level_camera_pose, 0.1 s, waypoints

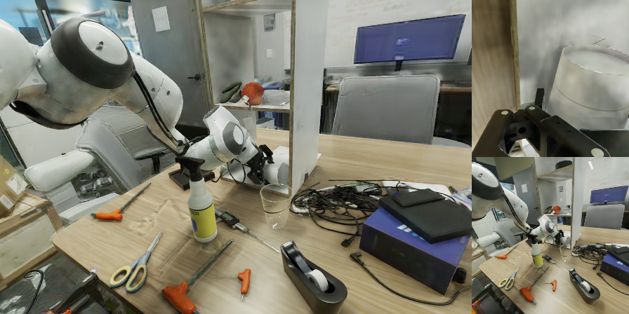R 98 444 779, 54 81 22, 42 -48 77, 77. Camera 486, -3 42 91, 100 8 0
R525611445554581522542452577077

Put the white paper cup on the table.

R527611442554582521542452577077
